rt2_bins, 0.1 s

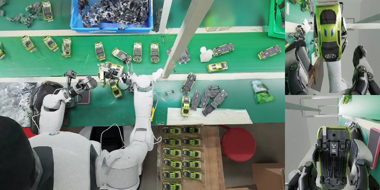R 462 -96 171, 35 94 -1, -1 -1 -100, 58. L 406 -38 177, 50 -86 0, 0 0 100, 79. Camera 170 -316 1092, 15 0 -99, -2 -100 0

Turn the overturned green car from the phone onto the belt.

0 128 128 128 128 128 128 220 128 128 128 128 128 128 90
